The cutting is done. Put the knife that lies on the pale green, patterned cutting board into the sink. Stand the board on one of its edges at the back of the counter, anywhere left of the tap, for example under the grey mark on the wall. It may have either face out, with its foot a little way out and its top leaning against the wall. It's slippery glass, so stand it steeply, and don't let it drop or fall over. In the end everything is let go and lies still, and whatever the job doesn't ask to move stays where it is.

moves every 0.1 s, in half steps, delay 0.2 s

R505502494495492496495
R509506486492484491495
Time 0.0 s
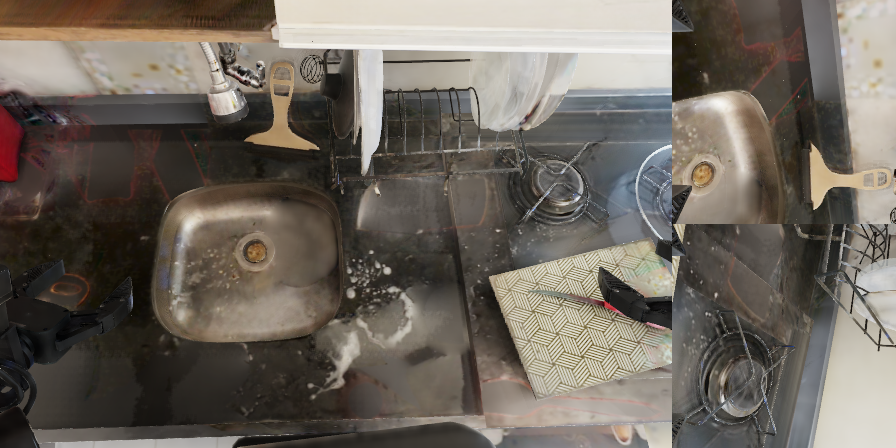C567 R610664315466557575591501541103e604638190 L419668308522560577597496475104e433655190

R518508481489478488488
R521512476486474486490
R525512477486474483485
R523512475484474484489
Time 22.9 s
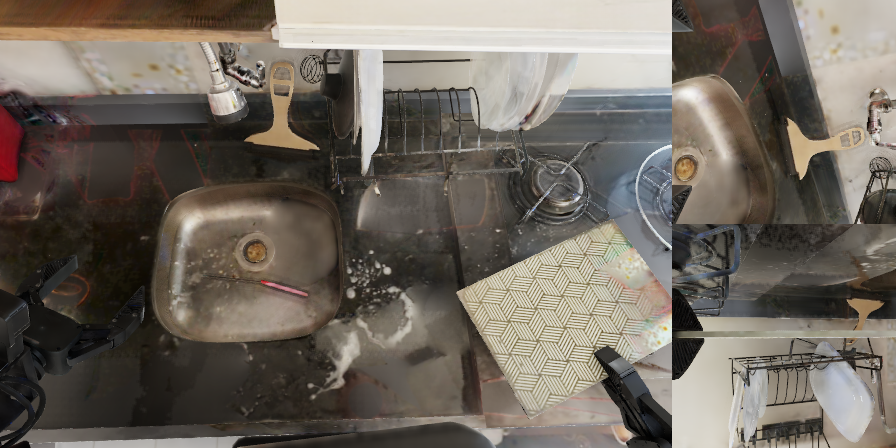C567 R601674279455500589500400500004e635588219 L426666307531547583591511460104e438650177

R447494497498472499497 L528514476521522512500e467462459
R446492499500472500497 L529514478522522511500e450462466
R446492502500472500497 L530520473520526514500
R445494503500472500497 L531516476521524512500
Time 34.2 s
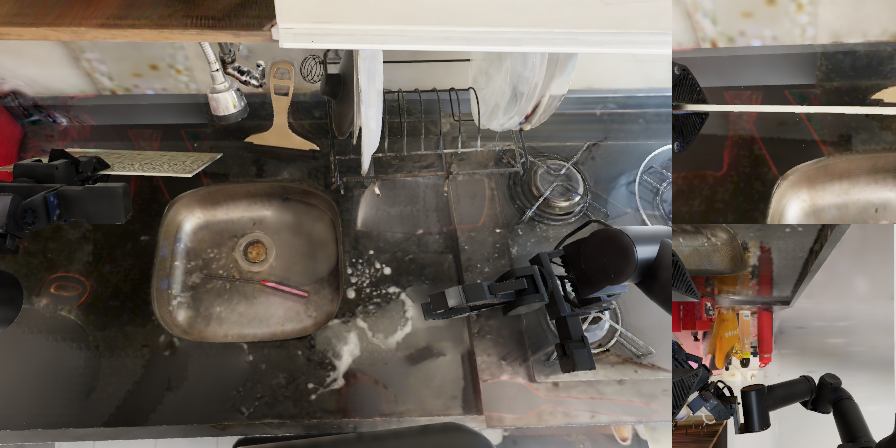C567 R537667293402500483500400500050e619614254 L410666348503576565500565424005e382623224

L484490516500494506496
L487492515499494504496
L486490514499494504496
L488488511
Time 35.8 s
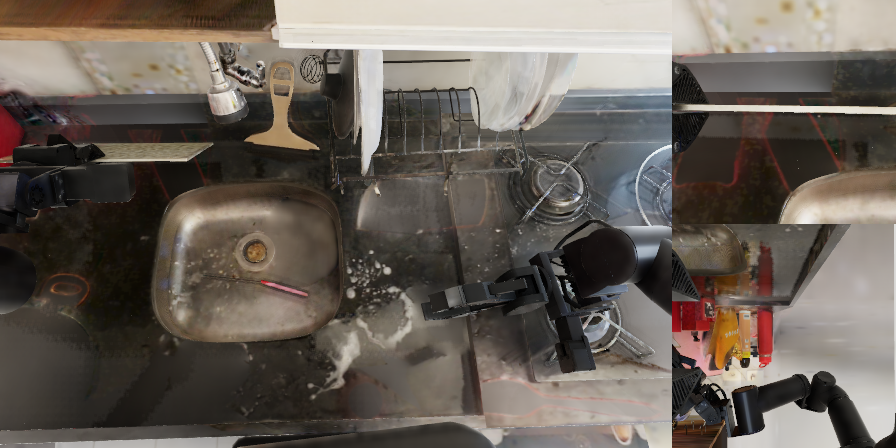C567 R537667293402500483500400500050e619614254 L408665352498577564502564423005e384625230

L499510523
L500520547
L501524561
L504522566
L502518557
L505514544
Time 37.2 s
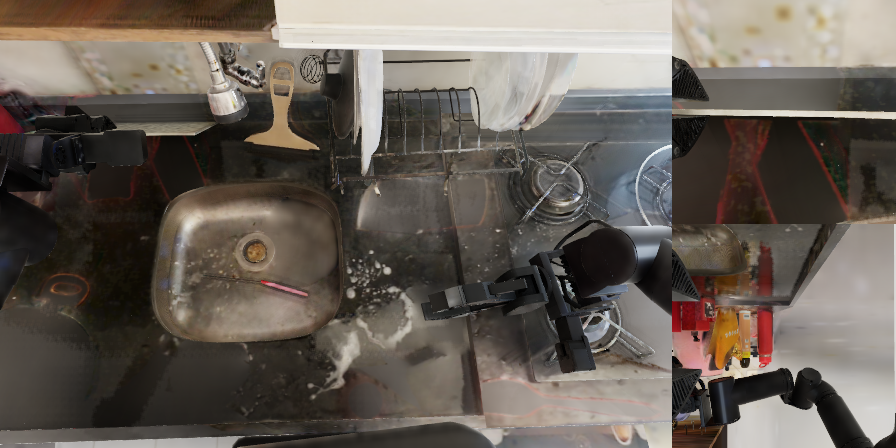C567 R537667293402500483500400500050e619614254 L406672370498576565503565424011e392629243

L504500508500500500500
L503490521503500500500
L502478535514500502514
L501470543523500501514
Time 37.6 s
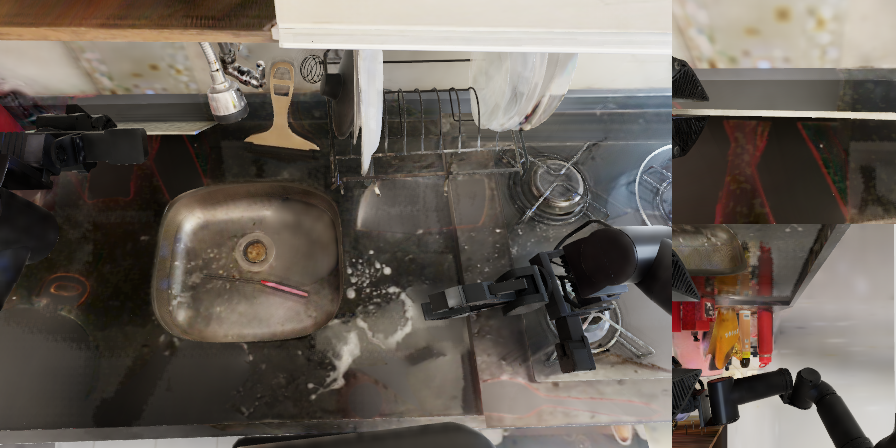C567 R537667293402500483500400500050e619614254 L407672371498576565503565424010e393629244

L501472543526502501525
L499472544530500502518
L499478544531500500525
L499484541531500500517
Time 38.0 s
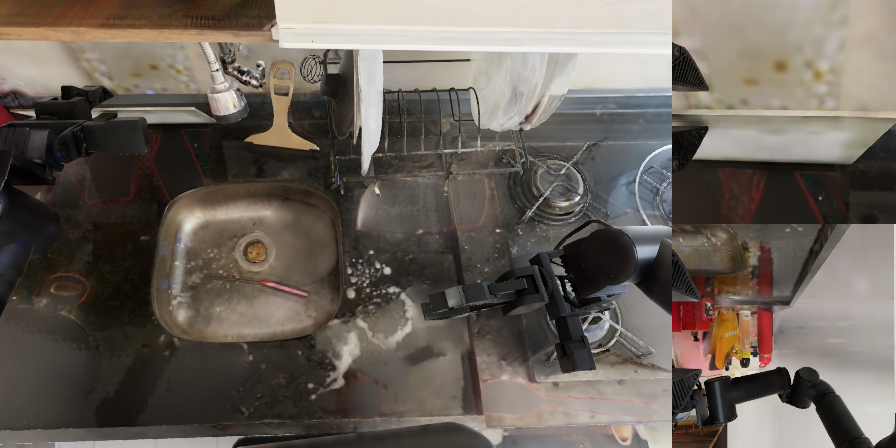C567 R537667293402500483500400500050e619614254 L406665380497563578502578437031e395630245

L499488538528500500523
L500490537528500500516
L499492536528500500522
L499494533527500499515
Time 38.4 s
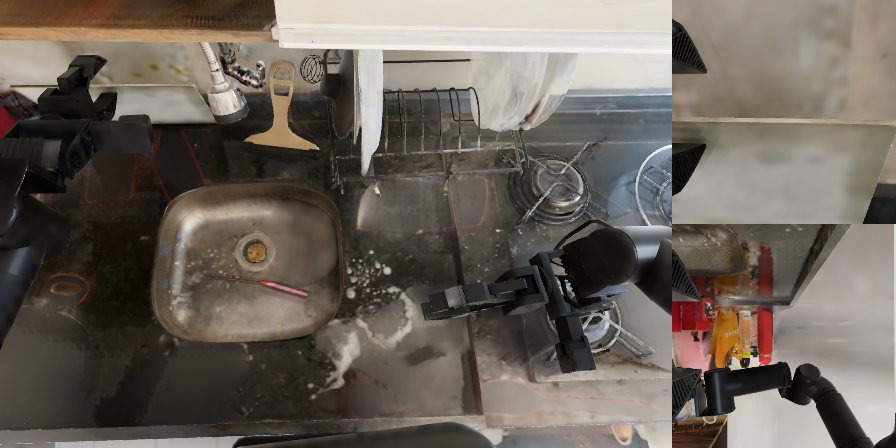C567 R537667293402500483500400500050e619614254 L406659390497542591501591458057e398633246

L500496531524500499520
L500496531523500501514
L503502518513500500509
L503506515510500501506
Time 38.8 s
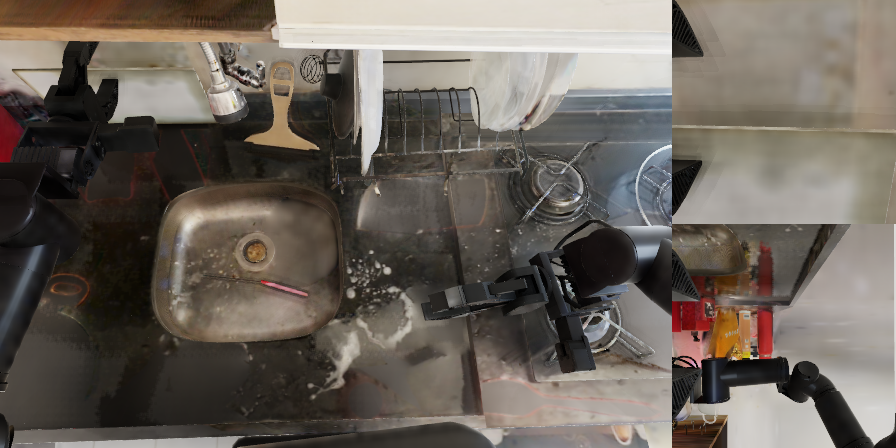C567 R537667293402500483500400500050e619614254 L406655397497521598501598479079e402636248

L502502520516500500500
L501508517510500501500
L504510514504500501500
L502506513504500501500
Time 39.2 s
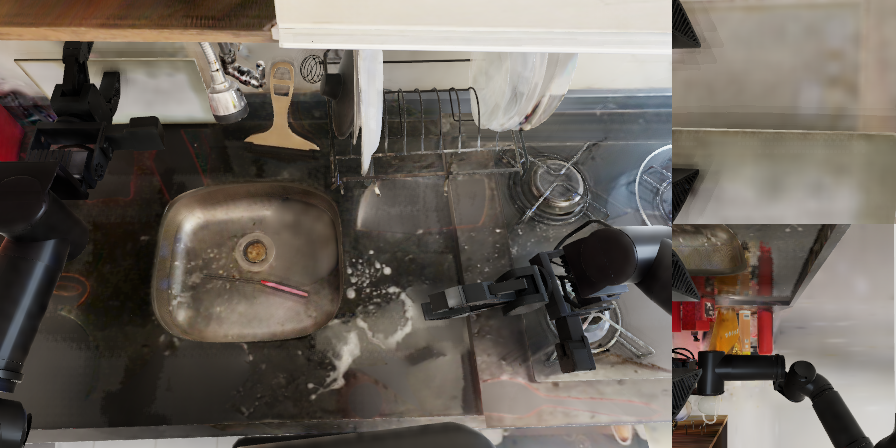C567 R537667293402500483500400500050e619614254 L405654401497510599500599490087e405637251

L504506511504500498500
L504508511503500500500
L504508508
L502506507
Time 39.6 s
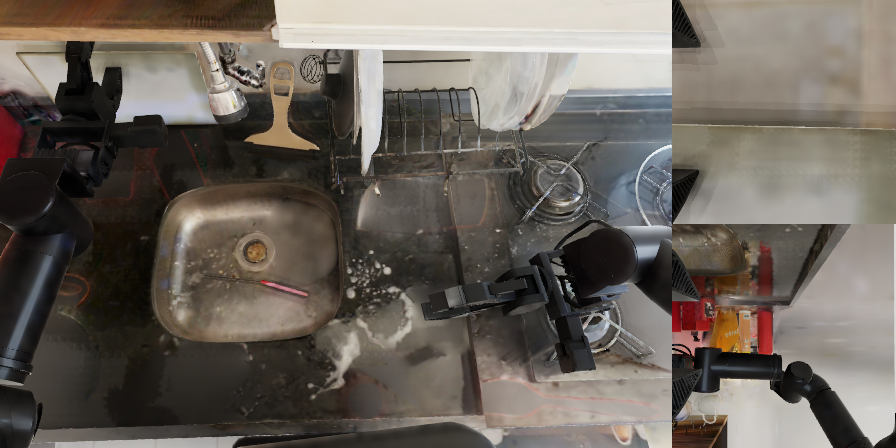C567 R537667293402500483500400500050e619614254 L405654404496506600500600494087e407636254

L502506507
L504506508
L503506505
L503504503
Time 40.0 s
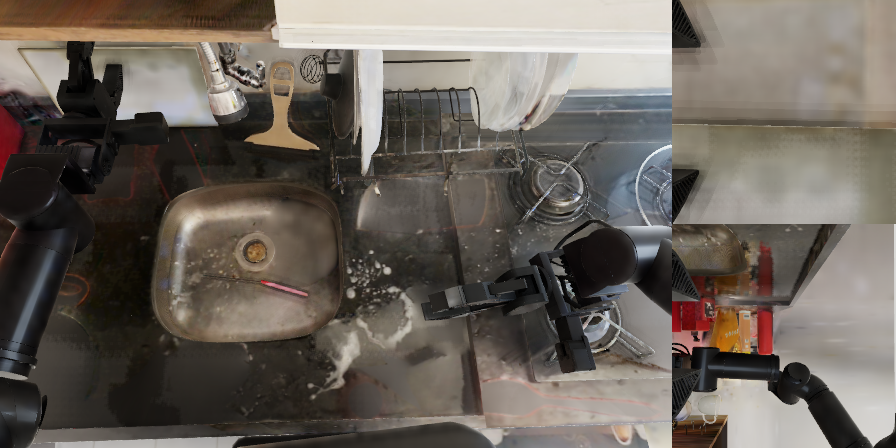C567 R537667293402500483500400500050e619614254 L405654405496506600500600494087e408636256

L503506500
L504508498
L504508498
L501506498
L501504498
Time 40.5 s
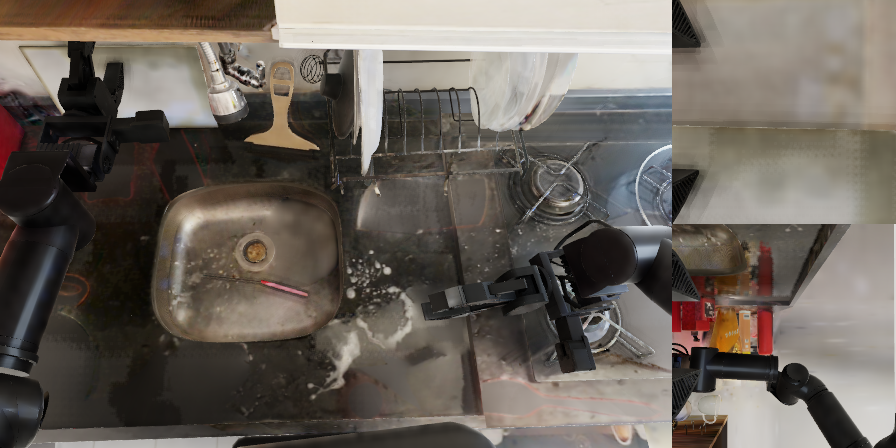C567 R537667293402500483500400500050e619614254 L405654406496506600500600494087e409635257

L501504498
hold
hold
hold
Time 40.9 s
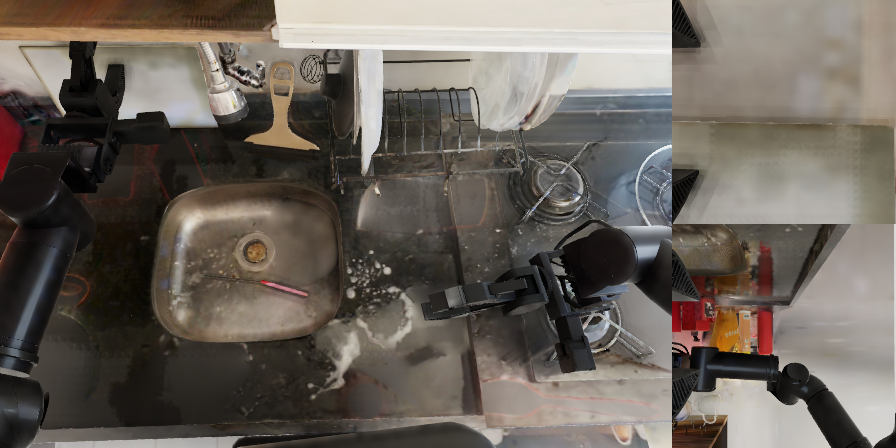C567 R537667293402500483500400500050e619614254 L406655406496506600500600494087e409636256

hold
L499500504
L498500509
L499498507
L500496506
L501492477497500500500
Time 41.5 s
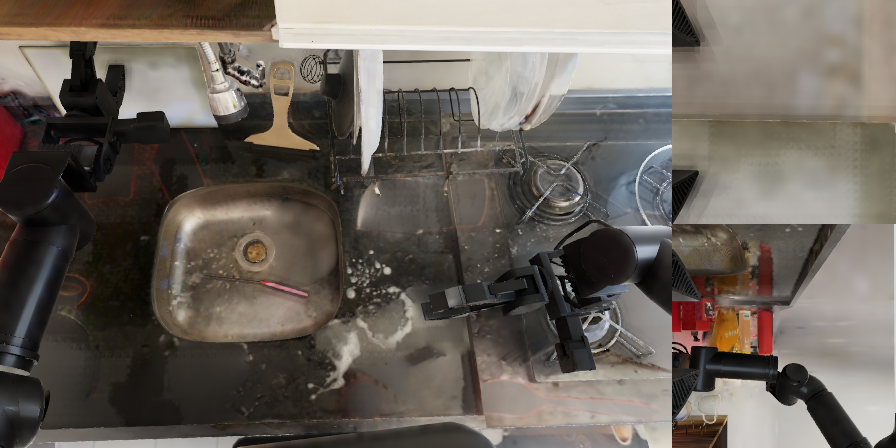C567 R537667293402500483500400500050e619614254 L406655406497506600500600494089e409635256

L502486452493500499500
L498480441480500499500
L497478445470500498500
L499464449469500500506
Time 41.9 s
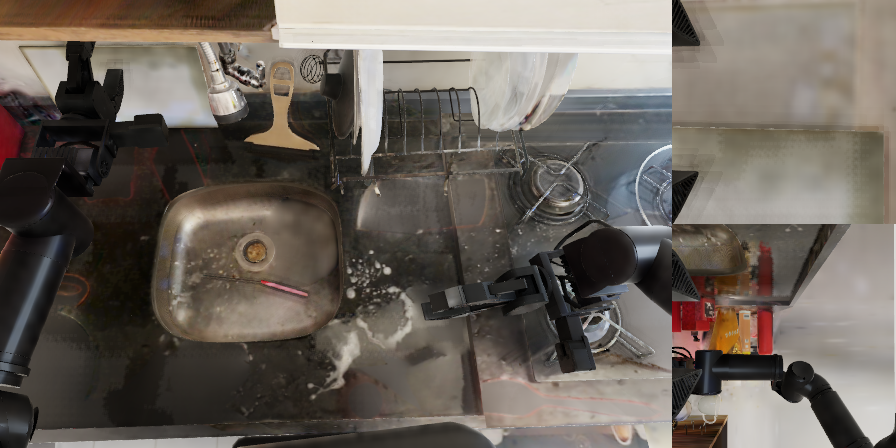C567 R537667293402500483500400500050e619614254 L406654401497512599500599488089e405636252

L497464451469500500506
L499462452469502500508
L497462453469500500506
L496456455470500501507
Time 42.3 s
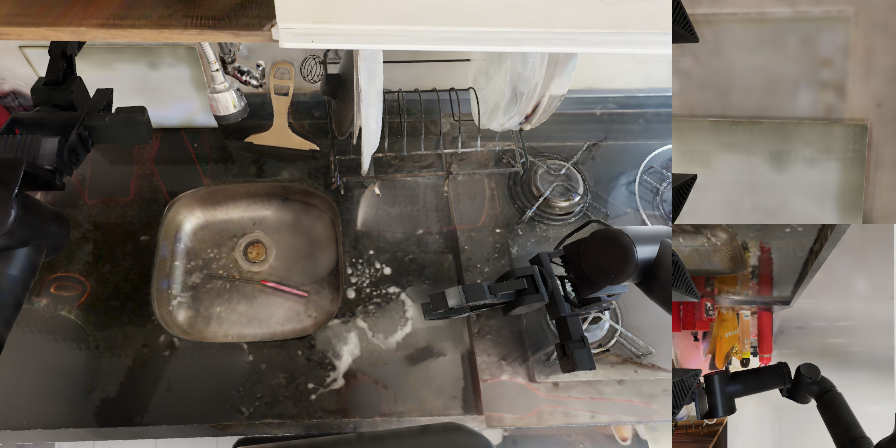C567 R537667293402500483500400500050e619614254 L407650390497537593502593463093e397633245

L499454457472500500505
L496460468477500499505
L498466477484500500500
L495478490492500501500
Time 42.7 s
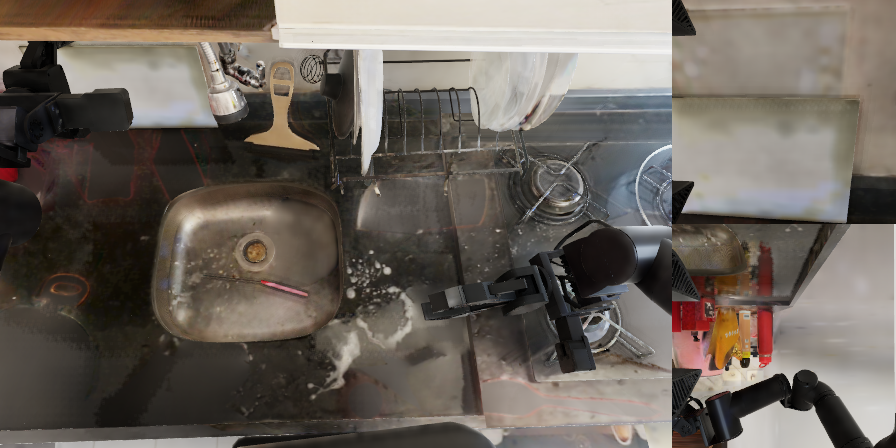C567 R537667293402500483500400500050e619614254 L407645380498559581502581441100e392627245

L500488500
L499496502
hold
hold
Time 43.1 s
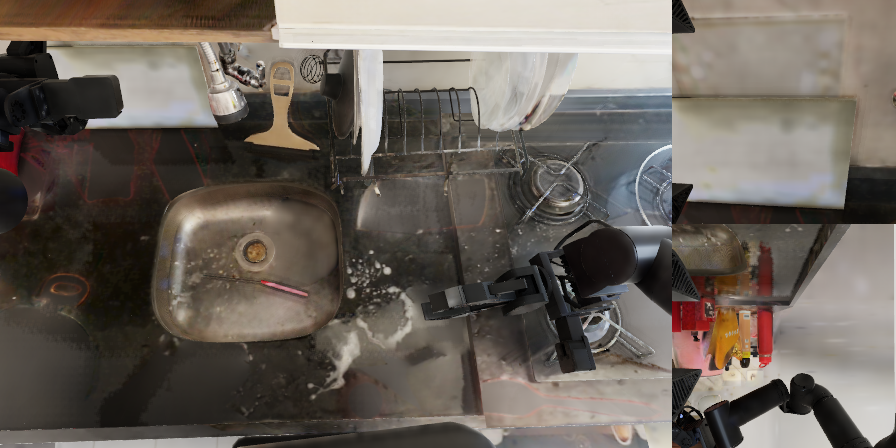C567 R537667293402500483500400500050e619614254 L407641378498563577502578437102e391624247

hold
hold
hold
hold
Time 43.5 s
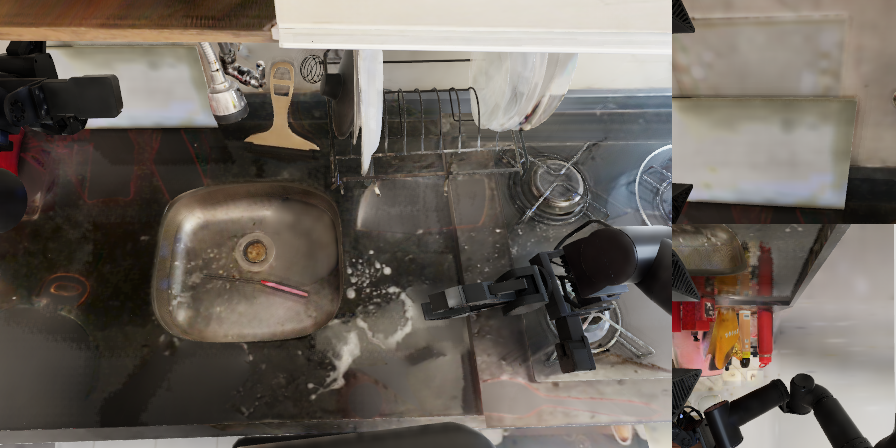C567 R537667293402500483500400500050e619614254 L407641378498563577502578437102e391624247

hold
hold
hold
hold
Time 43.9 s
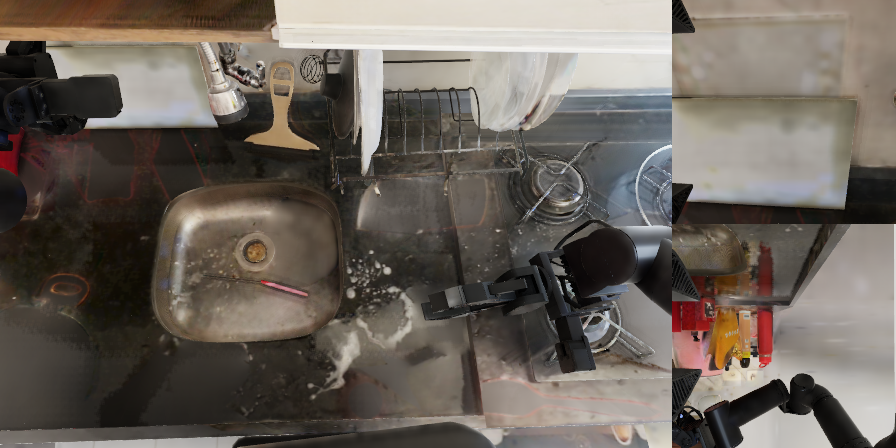C567 R537667293402500483500400500050e619614254 L407641378498563577502578437102e391624247

hold
hold
hold
hold
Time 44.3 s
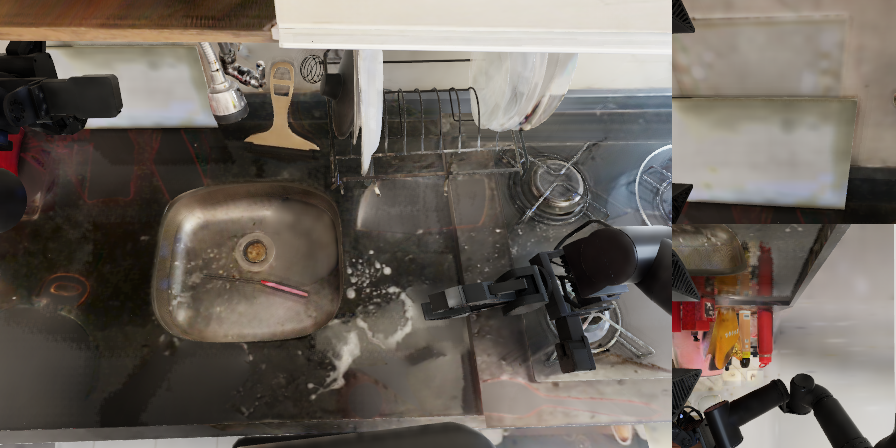C567 R537667293402500483500400500050e619614254 L407641378498563577502578437102e391624247

done
